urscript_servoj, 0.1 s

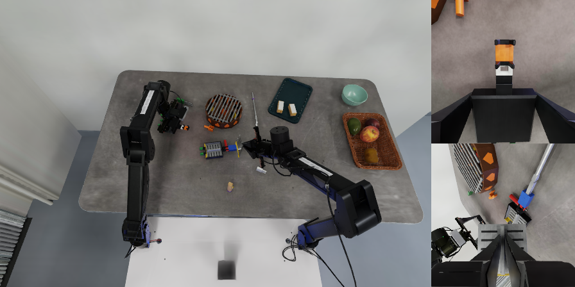R joints 23 83 47 1 -25 93, 347 -80 132, 50 64 -58, -60 -23 -77, 5. L joints -5 142 133 -77 14 104, 487 222 53, 1 -22 -98, -94 33 -8, 76. Camera -126 47 979, 49 -1 -87, 1 -100 2
servoj([0.3937, 1.4498, 0.8140, 0.0194, -0.4399, 1.6179]) # right
rq_move(241) # right
servoj([-0.0930, 2.4748, 2.3134, -1.3488, 0.2402, 1.8134]) # left
rq_move(34) # left

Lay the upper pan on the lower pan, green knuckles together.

servoj([0.4536, 1.4762, 0.7201, 0.3640, -0.3301, 1.7550]) # right
rq_move(255) # right
servoj([-0.1106, 2.4629, 2.3133, -1.3443, 0.3337, 1.6007]) # left
rq_move(153) # left
